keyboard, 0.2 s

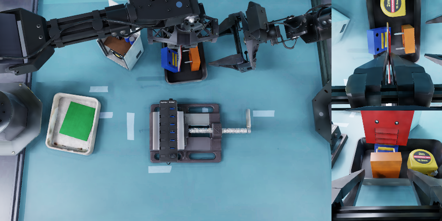R 104 733 327, -92 38 -11, -13 -2 99, 64. L 15 657 315, -5 99 16, 100 5 2, 3. Camera 806, -3 98 22, 100 3 0

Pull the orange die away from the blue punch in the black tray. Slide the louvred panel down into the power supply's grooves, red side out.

R> d22 r21 w3 L> a14 r34 w1 e18 l1 x3
